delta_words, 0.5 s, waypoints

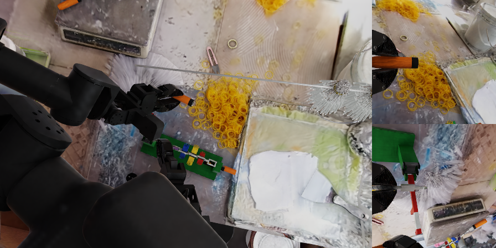R -71 1081 117, -24 60 77, 29 -71 64, 6. L -28 1028 244, 67 69 27, -33 61 -72, 20. Camera 1229, 0 99 16, 100 0 0

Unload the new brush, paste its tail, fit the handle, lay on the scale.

R right 174 up 18 near 49 tipnear 9 cw 5 tipright 23 close 6 L left 4 down 3 away 4 tipaway 9 cw 9 close 20
